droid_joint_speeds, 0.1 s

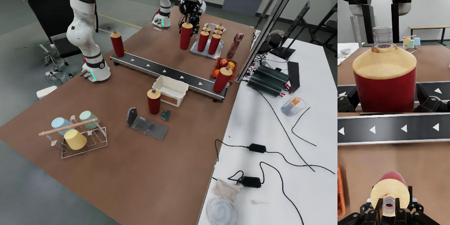R joints 29 23 19 -76 -8 97 137, 485 -71 370, 0 0 -100, -100 -3 0, 23. L joints -17 29 -30 -106 -101 140 139, 482 -77 277, 0 -97 -25, -100 1 -2, 88. Camera 835 -1113 772, -22 55 -81, 89 45 6

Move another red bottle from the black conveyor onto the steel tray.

[0.00, 0.01, 0.00, 0.02, 0.00, -0.01, 0.00, 1.00, 0.00, 0.00, 0.00, 0.01, -0.01, 0.00, 0.02, 0.00]
